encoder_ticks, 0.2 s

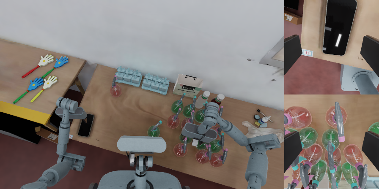R joints 8 57 50 -124 78 128 -92, 325 -286 255, -3 0 -100, 26 96 0, 88. L joints -156 -89 101 -113 -7 131 -16, 456 414 133, 2 -1 -100, 2 -100 1, 88. Camera 74 8 1336, 44 0 -90, 3 -100 2
2142,2691,2618,634,2931,3504,1007,88,275,1035,3196,758,1971,3543,1867,88

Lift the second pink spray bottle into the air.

2152,2713,2551,621,2905,3468,977,88,275,1035,3196,758,1971,3543,1867,88
